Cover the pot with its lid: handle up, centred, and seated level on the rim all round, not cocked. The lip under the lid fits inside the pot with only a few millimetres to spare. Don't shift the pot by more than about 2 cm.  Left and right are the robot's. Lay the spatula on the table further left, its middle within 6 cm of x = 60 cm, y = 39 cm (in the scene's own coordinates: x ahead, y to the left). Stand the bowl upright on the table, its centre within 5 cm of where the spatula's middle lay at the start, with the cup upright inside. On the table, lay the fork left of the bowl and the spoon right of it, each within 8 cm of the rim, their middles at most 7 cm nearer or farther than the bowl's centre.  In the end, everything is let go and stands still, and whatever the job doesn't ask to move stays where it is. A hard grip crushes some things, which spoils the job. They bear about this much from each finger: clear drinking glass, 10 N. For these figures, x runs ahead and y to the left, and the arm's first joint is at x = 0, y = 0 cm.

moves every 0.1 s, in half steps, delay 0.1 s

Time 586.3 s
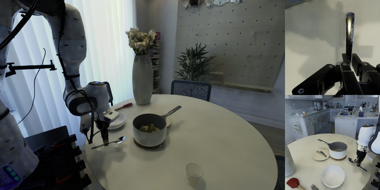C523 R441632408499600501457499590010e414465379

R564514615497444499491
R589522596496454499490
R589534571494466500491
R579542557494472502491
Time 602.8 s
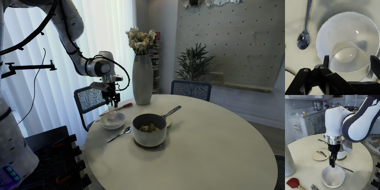C523 R441608459500600499415500552068e404462383

R499596522501494502500
R507586514
R508568512
R507554513
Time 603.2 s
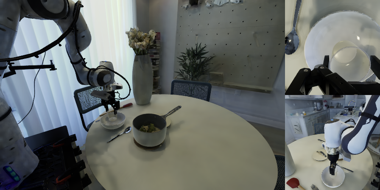C523 R440621460499600499413499549068e410469390

R505538513
R504530511
R503520509
R505516509
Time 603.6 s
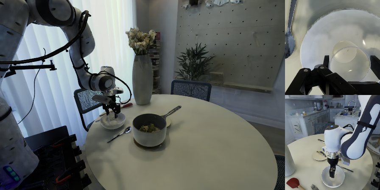C523 R440627461499600499413499549068e412473393

R505510507
R505506507
R503502508
R503502508
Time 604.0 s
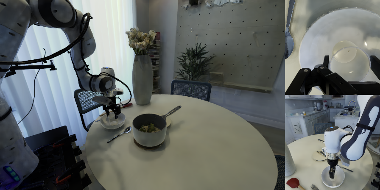C523 R440628461499600499413499549068e413474394

R502502506
R502502506
R502502506501502497515
R501502504501502497515
R501502502502500499513
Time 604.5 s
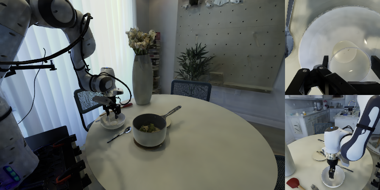C523 R441628462500600500413500550079e412474394

hold
hold
R501496497
R501496497
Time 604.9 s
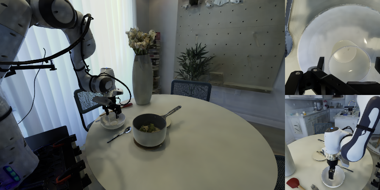C523 R441629462500600500414500550083e412475394

R501496497
R501496497
R501496497
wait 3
R497496499
R496496499
R497496499
hold
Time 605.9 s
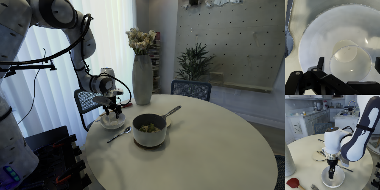C523 R441628462500600500414500550083e413475394

hold
hold
hold
R497500497
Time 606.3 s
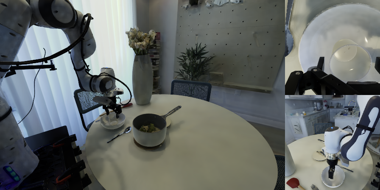C523 R441628462500600501413499550083e412474393

R497500497
R495478498
R493454498
R517434500499506498500
R542420500499512498500
R592436502500520500477
R632456507500524500477
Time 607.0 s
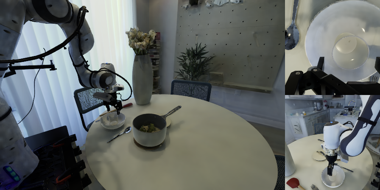C523 R446618463502600502415501553080e412471390

R664482514501526502480
R679502522503530501490
R685516530503532501500
R685528537504534501500
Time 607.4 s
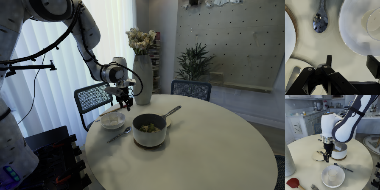C523 R471612462504600503424501565059e417472387

R682534542504532501500
R684536545503530501500
R683546544503530501500
R681554544502530499500
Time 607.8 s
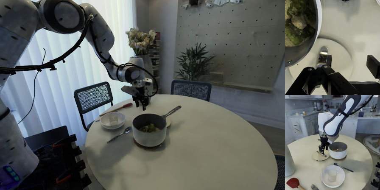C523 R498612464506600504434501575060e426483389

R655574543504530499500
R627592540504528499500
R580602535502524499500
R547604530501518502500
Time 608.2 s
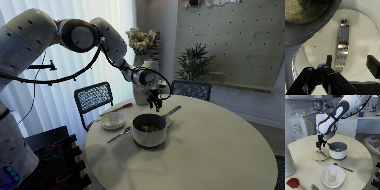C523 R518620466509599505443500582060e434498392

R522590526501514502500
R512576521500510500500
R507558519500508500500
R506548517500508500500
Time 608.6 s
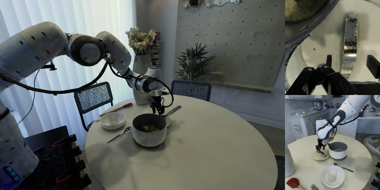C523 R520630467508600505445500584060e437507394

R506540517499506498500
R503536516499506498500
R503532516499506498500
R503528516499506498500
